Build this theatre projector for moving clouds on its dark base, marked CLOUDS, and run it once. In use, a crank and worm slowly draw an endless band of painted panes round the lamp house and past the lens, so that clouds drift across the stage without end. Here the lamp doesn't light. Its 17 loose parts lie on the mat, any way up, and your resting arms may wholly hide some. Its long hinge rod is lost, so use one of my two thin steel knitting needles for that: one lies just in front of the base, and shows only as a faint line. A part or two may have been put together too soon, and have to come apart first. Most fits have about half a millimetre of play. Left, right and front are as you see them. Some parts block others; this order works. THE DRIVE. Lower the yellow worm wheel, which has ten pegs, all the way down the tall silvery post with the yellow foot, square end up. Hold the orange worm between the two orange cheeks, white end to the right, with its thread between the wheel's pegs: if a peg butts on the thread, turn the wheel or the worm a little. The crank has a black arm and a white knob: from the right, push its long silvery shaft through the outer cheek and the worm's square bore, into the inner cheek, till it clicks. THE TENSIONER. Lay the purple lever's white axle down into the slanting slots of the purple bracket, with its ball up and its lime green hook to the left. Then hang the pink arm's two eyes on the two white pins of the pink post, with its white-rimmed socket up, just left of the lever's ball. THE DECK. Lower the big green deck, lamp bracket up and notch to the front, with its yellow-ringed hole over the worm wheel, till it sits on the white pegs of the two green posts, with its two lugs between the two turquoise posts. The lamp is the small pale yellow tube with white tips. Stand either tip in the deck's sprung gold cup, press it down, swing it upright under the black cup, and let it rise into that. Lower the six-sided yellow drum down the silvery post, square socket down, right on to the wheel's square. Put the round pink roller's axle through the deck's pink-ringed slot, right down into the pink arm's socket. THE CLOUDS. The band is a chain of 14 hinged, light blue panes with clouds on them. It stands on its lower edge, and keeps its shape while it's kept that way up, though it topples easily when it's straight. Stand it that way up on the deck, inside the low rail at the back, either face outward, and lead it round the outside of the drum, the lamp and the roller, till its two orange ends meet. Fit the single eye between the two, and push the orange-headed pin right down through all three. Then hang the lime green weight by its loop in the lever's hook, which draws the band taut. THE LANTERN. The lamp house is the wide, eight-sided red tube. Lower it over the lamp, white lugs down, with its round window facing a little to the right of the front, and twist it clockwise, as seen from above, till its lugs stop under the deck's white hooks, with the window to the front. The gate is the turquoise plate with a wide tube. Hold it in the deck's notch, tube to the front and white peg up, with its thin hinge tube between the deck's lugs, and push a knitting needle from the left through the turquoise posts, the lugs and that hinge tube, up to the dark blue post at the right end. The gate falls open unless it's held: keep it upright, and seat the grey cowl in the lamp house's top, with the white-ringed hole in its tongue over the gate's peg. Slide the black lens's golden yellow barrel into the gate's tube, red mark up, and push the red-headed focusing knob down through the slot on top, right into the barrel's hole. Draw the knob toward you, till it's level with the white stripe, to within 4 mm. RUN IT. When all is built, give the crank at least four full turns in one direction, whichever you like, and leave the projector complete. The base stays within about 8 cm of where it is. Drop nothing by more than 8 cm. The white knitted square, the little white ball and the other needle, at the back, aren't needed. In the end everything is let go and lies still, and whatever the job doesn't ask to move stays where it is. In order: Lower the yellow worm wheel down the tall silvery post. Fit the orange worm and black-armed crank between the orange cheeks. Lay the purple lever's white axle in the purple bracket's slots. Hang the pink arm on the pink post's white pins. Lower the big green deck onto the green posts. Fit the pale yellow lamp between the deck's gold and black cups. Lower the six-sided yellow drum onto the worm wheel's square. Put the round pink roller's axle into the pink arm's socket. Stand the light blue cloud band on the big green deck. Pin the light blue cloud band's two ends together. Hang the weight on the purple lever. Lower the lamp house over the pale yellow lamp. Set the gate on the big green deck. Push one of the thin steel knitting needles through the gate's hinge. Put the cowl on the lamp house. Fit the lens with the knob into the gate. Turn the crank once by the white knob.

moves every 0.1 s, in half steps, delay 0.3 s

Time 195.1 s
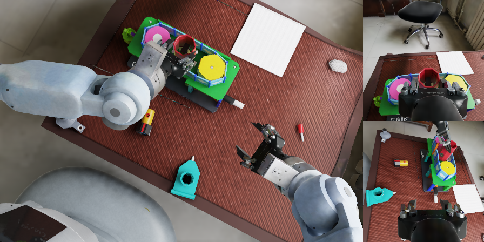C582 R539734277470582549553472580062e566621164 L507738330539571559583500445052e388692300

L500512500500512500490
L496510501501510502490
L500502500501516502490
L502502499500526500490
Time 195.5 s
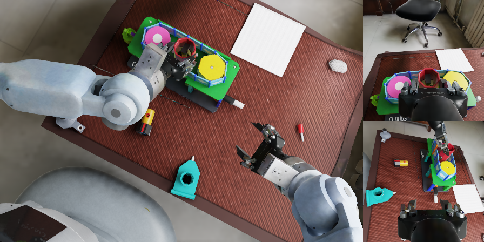C582 R539734277470582549553472580062e566621164 L507741330541571557581500441052e385690301

L498500501500528500490
L496502500501528502490e462454525
L497502499501528502490e466446528
L497500499501528502490
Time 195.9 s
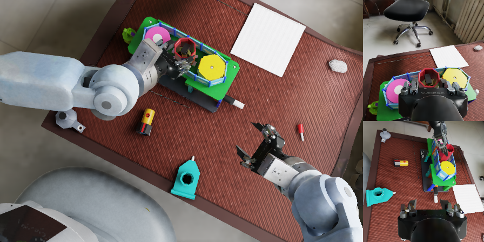C582 R539734277470582549553472580062e566621164 L507741330550571550571500429052e380686304

L497500499501528502490
L497500499500528500490
L496500501500528500490e478444521
L496500501501528502490e485438523
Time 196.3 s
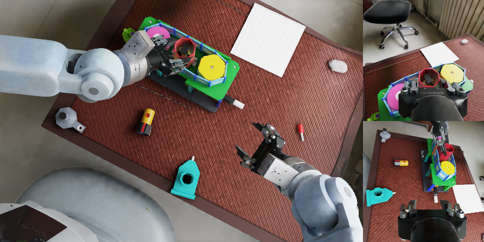C582 R539734277470582549553472580062e566621164 L507741329560571537552500415052e373675308

L497500503503528501490
L497500503503526501490
L500500504501522502490
L501500502500518500490e506458515
